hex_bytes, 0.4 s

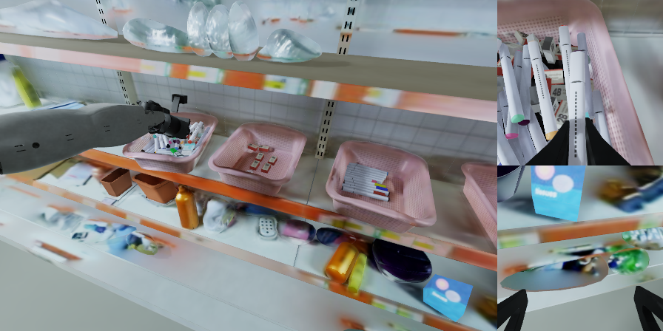R 572 747 196, 51 61 60, 82 -14 -56, 89. L -215 417 763, 23 63 74, 95 3 -31, 13. Base. Head 33 36. Camera 546, 1 59 80, 100 -1 0

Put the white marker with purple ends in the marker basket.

800800800800800800024830D5F7F77758008B8FFF8008007FD800800
